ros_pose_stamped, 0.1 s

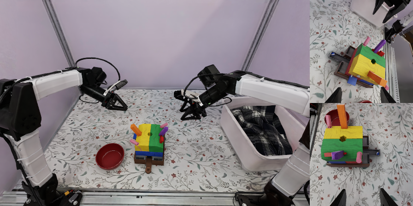R 287 -103 202, 4 68 -73, 100 -4 1, 49. L 319 157 210, -15 -85 -50, -81 -18 55, 55. Camera -172 9 649, 77 2 -64, 2 -100 -1
right_pose: {position: {x: 0.2870, y: -0.1031, z: 0.2016}, orientation: {x: -0.669, y: -0.645, z: -0.271, w: 0.250}}
right_gripper: {position: 0.0492}
left_pose: {position: {x: 0.3189, y: 0.1570, z: 0.2098}, orientation: {x: 0.749, y: -0.436, z: 0.172, w: 0.469}}
left_gripper: {position: 0.0554}

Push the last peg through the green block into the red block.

right_pose: {position: {x: 0.2839, y: -0.1030, z: 0.2149}, orientation: {x: -0.661, y: -0.646, z: -0.284, w: 0.257}}
right_gripper: {position: 0.0503}
left_pose: {position: {x: 0.3188, y: 0.1569, z: 0.2100}, orientation: {x: 0.749, y: -0.436, z: 0.172, w: 0.469}}
left_gripper: {position: 0.0551}
